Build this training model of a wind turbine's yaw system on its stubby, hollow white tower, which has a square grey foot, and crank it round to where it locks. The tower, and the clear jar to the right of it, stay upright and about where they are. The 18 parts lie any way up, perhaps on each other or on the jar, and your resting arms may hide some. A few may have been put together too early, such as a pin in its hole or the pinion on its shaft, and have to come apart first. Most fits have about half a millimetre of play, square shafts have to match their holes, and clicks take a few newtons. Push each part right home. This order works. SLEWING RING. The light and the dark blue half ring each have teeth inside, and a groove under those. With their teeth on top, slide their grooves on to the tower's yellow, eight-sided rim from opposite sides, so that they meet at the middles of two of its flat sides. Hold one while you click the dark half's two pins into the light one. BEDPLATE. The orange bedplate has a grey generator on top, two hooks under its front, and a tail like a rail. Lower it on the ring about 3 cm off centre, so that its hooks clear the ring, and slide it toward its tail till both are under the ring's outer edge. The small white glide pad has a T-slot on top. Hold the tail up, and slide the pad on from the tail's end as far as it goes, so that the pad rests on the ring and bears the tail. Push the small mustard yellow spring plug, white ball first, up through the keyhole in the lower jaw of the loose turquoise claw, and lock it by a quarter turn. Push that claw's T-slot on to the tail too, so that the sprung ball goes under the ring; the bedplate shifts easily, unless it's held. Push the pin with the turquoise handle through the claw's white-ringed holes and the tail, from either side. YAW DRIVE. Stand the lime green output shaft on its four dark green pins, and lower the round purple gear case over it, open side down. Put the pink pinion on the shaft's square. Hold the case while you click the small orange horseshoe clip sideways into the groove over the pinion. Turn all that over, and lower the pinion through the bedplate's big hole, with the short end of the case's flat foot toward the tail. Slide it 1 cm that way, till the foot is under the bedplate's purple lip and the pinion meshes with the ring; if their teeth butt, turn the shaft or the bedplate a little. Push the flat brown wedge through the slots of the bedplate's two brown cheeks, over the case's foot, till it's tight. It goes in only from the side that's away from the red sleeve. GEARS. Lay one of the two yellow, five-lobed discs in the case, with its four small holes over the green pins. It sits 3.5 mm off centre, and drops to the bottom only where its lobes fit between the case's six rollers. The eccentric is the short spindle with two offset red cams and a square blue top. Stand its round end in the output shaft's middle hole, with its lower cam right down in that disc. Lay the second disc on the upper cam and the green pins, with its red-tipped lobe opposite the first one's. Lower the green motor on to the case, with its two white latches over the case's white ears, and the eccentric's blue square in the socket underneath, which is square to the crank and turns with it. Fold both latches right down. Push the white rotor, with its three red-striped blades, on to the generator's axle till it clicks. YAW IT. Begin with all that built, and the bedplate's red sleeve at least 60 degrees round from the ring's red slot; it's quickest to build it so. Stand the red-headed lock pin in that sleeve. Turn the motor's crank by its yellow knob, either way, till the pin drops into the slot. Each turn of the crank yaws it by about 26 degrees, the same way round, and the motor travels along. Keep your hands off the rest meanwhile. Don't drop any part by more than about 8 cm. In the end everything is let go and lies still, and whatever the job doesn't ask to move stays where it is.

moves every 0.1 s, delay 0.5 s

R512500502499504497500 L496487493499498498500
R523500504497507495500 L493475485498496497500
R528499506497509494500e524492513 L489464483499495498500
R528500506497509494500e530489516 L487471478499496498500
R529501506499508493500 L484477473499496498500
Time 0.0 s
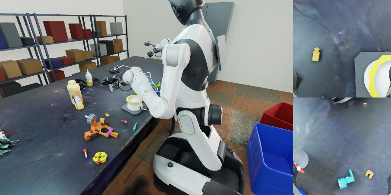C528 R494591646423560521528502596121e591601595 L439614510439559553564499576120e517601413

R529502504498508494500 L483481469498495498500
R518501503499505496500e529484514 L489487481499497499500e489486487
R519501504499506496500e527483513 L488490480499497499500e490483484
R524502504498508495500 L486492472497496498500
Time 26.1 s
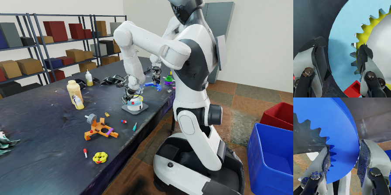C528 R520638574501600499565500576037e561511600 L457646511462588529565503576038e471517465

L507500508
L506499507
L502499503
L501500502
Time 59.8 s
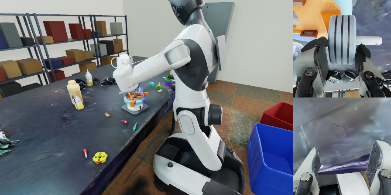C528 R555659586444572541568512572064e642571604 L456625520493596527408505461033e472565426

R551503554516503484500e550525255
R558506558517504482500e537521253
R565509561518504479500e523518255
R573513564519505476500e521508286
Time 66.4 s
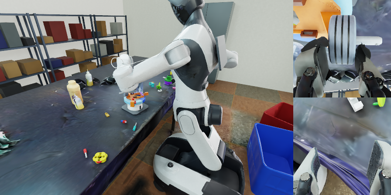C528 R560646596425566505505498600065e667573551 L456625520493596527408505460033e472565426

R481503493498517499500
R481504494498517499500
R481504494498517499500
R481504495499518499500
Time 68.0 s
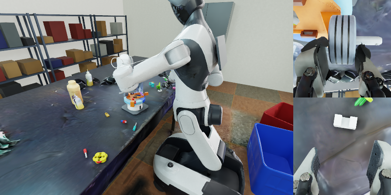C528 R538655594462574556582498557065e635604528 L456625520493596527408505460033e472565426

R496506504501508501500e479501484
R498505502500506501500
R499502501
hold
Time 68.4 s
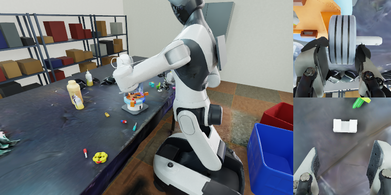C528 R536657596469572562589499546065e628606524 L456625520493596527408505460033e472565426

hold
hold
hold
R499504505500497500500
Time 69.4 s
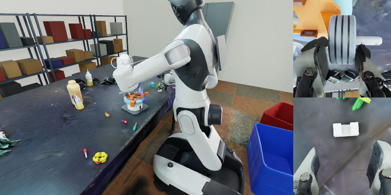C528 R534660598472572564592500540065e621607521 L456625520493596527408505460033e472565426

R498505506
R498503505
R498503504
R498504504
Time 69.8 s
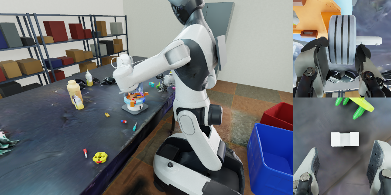C528 R533663602471572564591499542065e621609524 L456625520493596527408505460033e472565426

R499503504
R499502503
R499501502500500500460
R499501501500500500460
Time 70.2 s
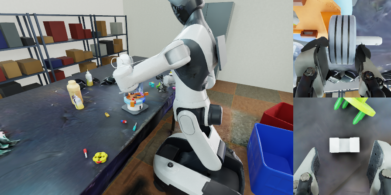C528 R532665604471572564591498542065e620610526 L456625520493596527408505460033e472565426

R500500501500500500460
R500500500500500500462
R500500500500500500462
R500500500500500500462
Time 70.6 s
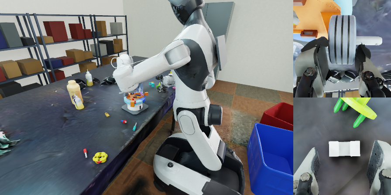C528 R532666605471572564591498542059e619611526 L456625520493596527408505460033e472565426

hold
hold
hold
hold
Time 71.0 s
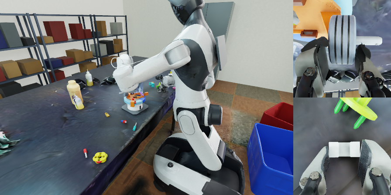C528 R532666605471572564591498542039e619611527 L456625520493596527408505460033e472565426

R500496500
R500492500
R500484500
R500480500
R499475495499492499490
R498472491497485497490
R498473485497483496490
R496476480497483496490
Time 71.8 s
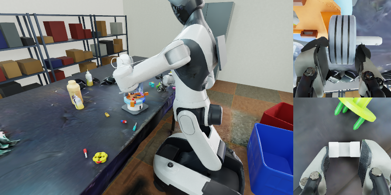C528 R532664605472572564591498542039e619611527 L456625520493596527408505460033e472565426

R494482475497482496490
R494484474497482497490
R493487472497482498490
R493488471498482499490
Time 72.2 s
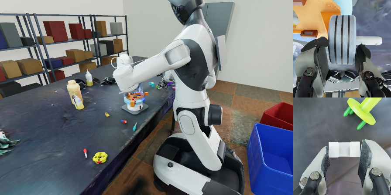C528 R531655602466575557584498554039e623610530 L456625520493596527408505460033e472565426

R493490470498482499490
R493491470498482499490
R492492470499482500490
R491493470499482500490
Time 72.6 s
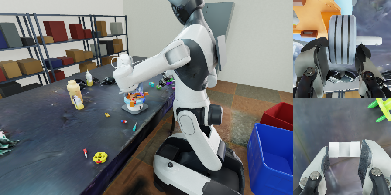C528 R529648592457579543567497574039e628610535 L456625520493596527408505460033e472565426

R491495470499482500490
R490495471499482502490
R489495470499482502490
R489496471499482503490
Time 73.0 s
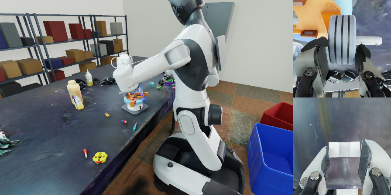C528 R526644579449581528546498589039e632609539 L456625520493596527408505460033e472565426

R488496471500482504490
R488498472500482503490
R486499471500482504490
R485499473500482505490
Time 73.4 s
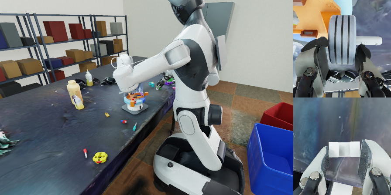C528 R522642567443581512522500598039e633609544 L456625520493596527408505460033e472565426

R491500484500489503490
R491500488501491503490
R489501484501490504490
R488501483500490504490
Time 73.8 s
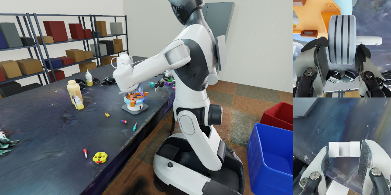C528 R518641555438578496496502600039e633610549 L456625520493596527408505460033e472565426

R493501490500494502490
R493501495500495502490
R492501494500494502490
R492502495500495502490
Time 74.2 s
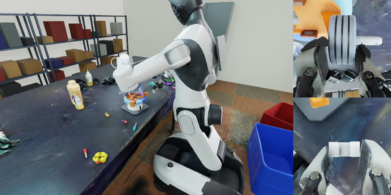C528 R513641547435575485478500598039e631611553 L456625520493596527408505460033e472565426

R493501495500495502490
R494501495500495502490
R494501495500496502490
R494501495500496502490
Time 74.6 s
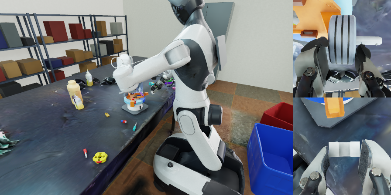C528 R511641544435573479470500595039e629611555 L456625520493596527408505460033e472565426

R495501496500497501490
R498500498
hold
hold
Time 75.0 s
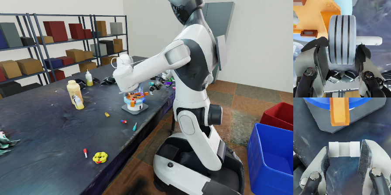C528 R508642542434571475463499593039e626612557 L456625520493596527408505460033e472565426

hold
R497499498 L500501501
R494499497 L501501501
R492499496501500500490
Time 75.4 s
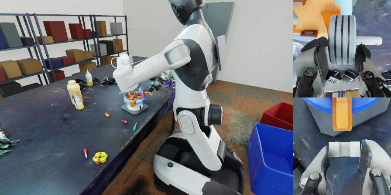C528 R506643540434570473460498592039e625613558 L456625520493596527408505460033e472565426

R492500496
R492499496
R491499497
R490499497
R490500497
R491500496
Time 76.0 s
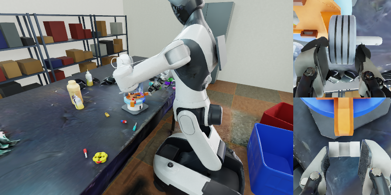C528 R505642539435570473460498591039e623614558 L456625520493596527408505460033e472565426

R491499496
R491499496
R491499496
R491499496
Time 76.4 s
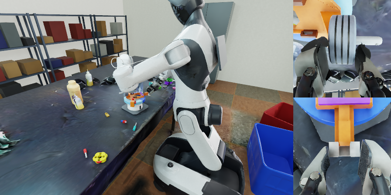C528 R501642538435571473460498591039e619615557 L456625520493596527408504460033e472565426

R491499496
R491499496
R491499496
R491499496
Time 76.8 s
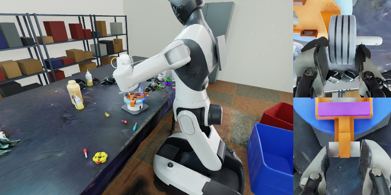C528 R498642537435571473460498591039e616616556 L456625520493596527408504460033e472565426

R489499495
R489499495
R486500494
R483500493
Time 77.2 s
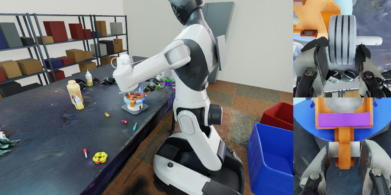C528 R495642535435571473460498591039e613616555 L456625520493596527408504460033e472565426

R483500492
R483500492
R483500493
R484499493
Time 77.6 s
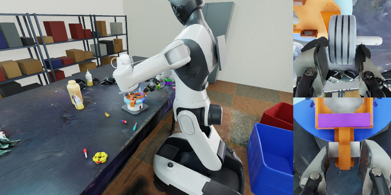C528 R495642535436572474460497591039e612616555 L456625520493596527408504460033e472565426

R485499493
R500500500500500500490 L500500500
R500500500500500500490
R508502503
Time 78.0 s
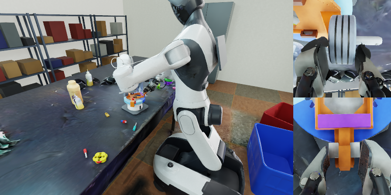C528 R495642535436572474460497591039e611617555 L456625520493596527408504460033e472565426

R506502502
R504502501e503499501
R501501500
hold
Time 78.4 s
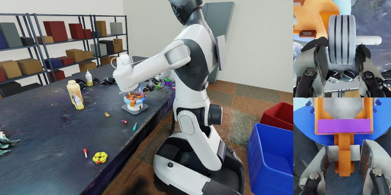C528 R494642535435571474460497592041e611617554 L455626520492596527408504460033e472565426

R497501499499500500490 L502500500
R494500497499501501490 L504501501
R494499497 L504500501
R494498496499500502490 L503500501
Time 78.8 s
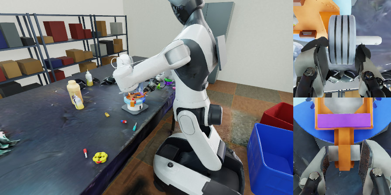C528 R495642535435571474460497592041e612616555 L455626520493596527408504460033e472565426

R492498496498500502490 L502501501
R492497496498500502490 L502501501
R489497495498500503490 L502501501
R487498493497501503490 L502501501
R486498493497501503490 L502501501
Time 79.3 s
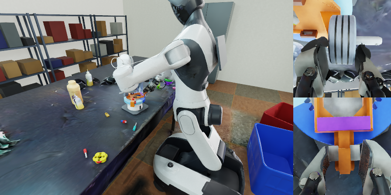C528 R494643535435571474461498592041e611617554 L456626520493596527408504460033e472565426

R486498493498500503490 L502501501
R486498493498500503490 L502501501
R486498493499500503490 L502501501
R486498493 L502501501
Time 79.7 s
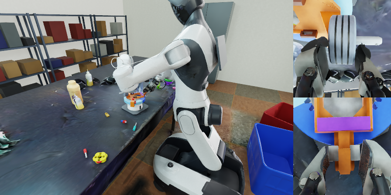C528 R494643535434571474461498592041e612617554 L456626520492596527409504460033e472565426

R486498493 L502501501
R487498494 L502501501
R500500500500500500490 L500500500
R500500500500500500490
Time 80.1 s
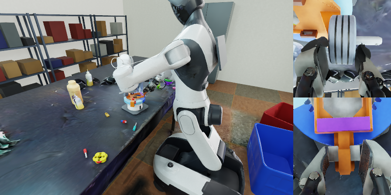C528 R494643535434570473461498592041e612616554 L456626520492596527409504460033e472565426

R504500501
R503500501
R502500501e503500501
hold
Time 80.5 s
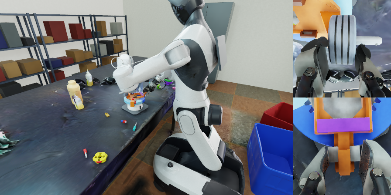C528 R494643535433570474461498592041e612616554 L456626520492596527408504460033e472565426

hold
R505499502499501502490 L499500499
R509499504499501503490
R511499505499501504490
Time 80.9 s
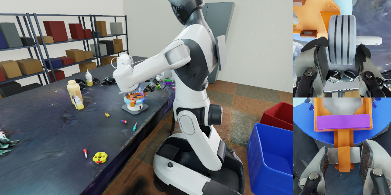C528 R495643535433570474462498592042e614616554 L456626520493596527408504460033e472565426

R510499505499501504490
R507499503
R506499503
R506498503
R505498503
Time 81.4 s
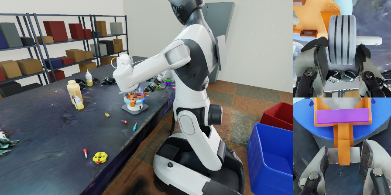C528 R497643536431567473462498593042e617615555 L456626520493596527408504460033e472565426

R505499502
R506499503
R506500502
R503500502
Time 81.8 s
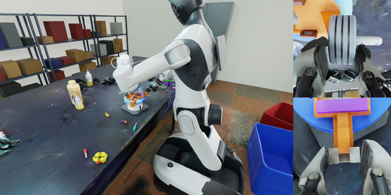C528 R500643537429566474463498593042e622614555 L456626520493596527408504460033e472565426

hold
hold
hold
hold
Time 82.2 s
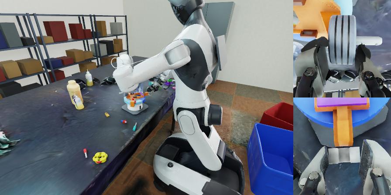C528 R502642538429565474463498593042e624613556 L456626520493596527408505460033e472565426

L498501499501499499490
L497502499501499497490
L497501499
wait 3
R499500499501501499490 L500500500
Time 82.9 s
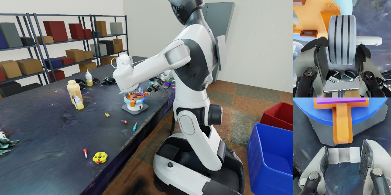C528 R503642539429565474463498593042e625613556 L455626520494596528408506460033e472565426

R499500499502501497490
R497498499502500496490
R496497500503501496490
R494497499
R493498497
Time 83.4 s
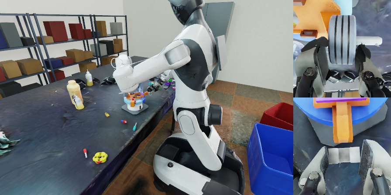C528 R503642539429565474463498593042e625613556 L455626520495596528409507460033e472565425

R493500498
R493500498
R493500498
R493501497
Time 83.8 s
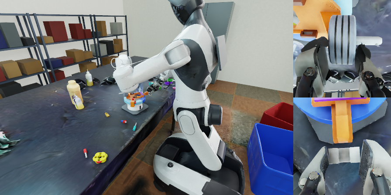C528 R502642538433570477464496593042e622614555 L455626520495596528409507460033e472565425

R493501497
R493501497
R492501497
R492500497
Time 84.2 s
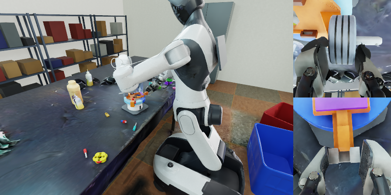C528 R500642538432570477464496593042e619615555 L455626520495596528409507460033e472565425

R492500497
R492500497
R492500497
R492501497
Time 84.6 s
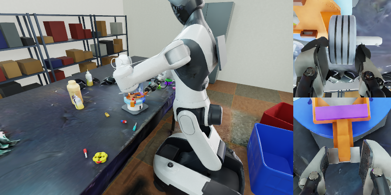C528 R497642536432570477464496593042e616616554 L455626520495596528409507460033e472565425

R493501497
R494501497
R494501497
R494501498
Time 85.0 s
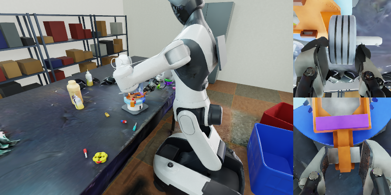C528 R494642535432570477464496593042e613616553 L455626520495596528409507460033e472565425

R497501499
hold
hold
hold
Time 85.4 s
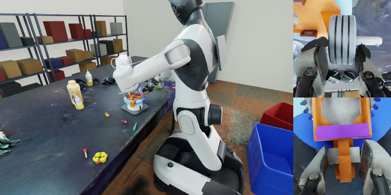C528 R491642534432570477464496593042e610617552 L455626520495596528409507460033e472565425

R500501500500500500514 L500500501500501499514
R500501500500500500514 L500500501500501499514
R500501500500500500512 L500500500500500500512
hold
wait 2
